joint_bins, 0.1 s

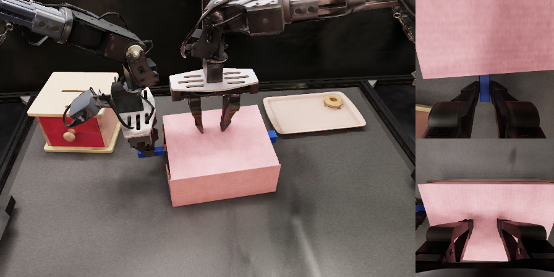R joints -19 31 -18 0 75 64, 167 9 104, 0 2 -100, 10 -99 -2, 34. L joints 26 10 22 1 58 -159, 164 134 58, 0 0 -100, -100 -9 0, 14. Camera -314 55 530, 73 -6 -69, -8 -100 0

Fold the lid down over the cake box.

128 128 128 128 128 128 139 128 128 128 128 128 128 0
